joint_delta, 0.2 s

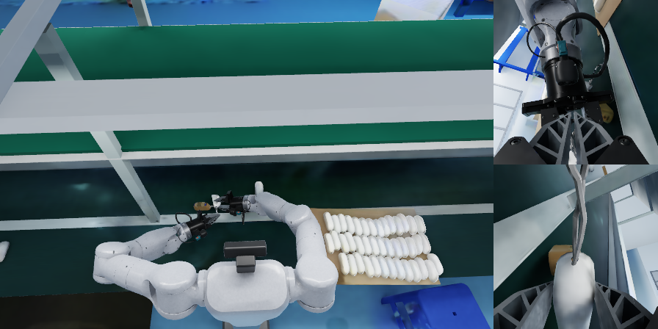R joints -30 -82 -31 -38 -1 -40 -22, 480 127 69, 20 93 -30, 43 19 88, 30. L joints 39 -29 18 -87 20 -25 36, 398 119 114, 52 -83 -19, -41 -5 -91, 2. Camera -173 9 1390, 55 -3 -83, -4 -100 0

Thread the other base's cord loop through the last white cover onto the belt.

R500500500500500500500486 L500507502491501502496498
